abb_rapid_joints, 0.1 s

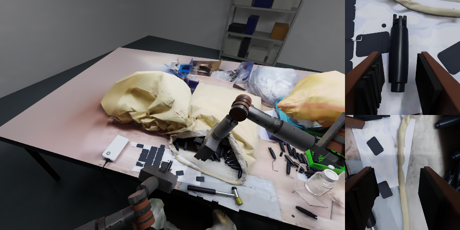R joints -38 64 38 -89 60 84 -1, 585 -136 132, 11 32 -94, 87 -49 -6, 36. L joints -90 -103 146 -87 43 62 -51, 560 13 24, 68 -31 -66, -41 -91 0, 26. Torso joints 465. Base. Camera 152 -2 751, 74 -2 -67, -1 -100 1
T_ROB_R: MoveAbsJ [-37.6,63.9,37.8,-88.7,60.1,84.1,-0.8], vmax, fine, tool0;
T_ROB_R: g_MoveTo 35.6;
T_ROB_L: MoveAbsJ [-89.6,-103.2,145.9,-87.3,42.5,62.2,-50.7], vmax, fine, tool0;
T_ROB_L: g_MoveTo 25.5;
Set_torso [465.1];
Set_base [0.0,0.0,0.0];

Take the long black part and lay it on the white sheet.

T_ROB_R: g_MoveTo 33.8;
T_ROB_L: g_MoveTo 31.7;
